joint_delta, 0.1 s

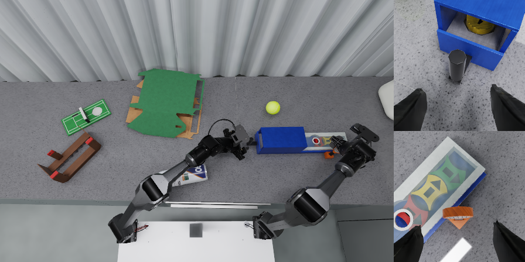R joints -48 98 -94 3 65 -1, 282 -618 135, 30 -31 -90, -73 -69 0, 64. L joints -54 128 -124 -14 44 18, 336 -215 90, 29 -65 -70, -91 -41 0, 59. Camera -1 -4 1056, 38 -1 -92, -3 -100 0

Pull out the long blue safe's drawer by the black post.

R501514498499498496494 L496522461506503494490
